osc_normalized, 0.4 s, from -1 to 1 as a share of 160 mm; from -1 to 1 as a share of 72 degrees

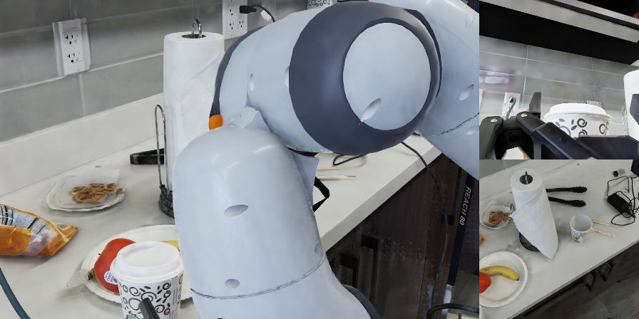R 391 128 122, 62 -38 68, -52 -85 1, 89. Camera 113 639 499, 35 -87 -36, -93 -37 0

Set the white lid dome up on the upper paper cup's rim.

done
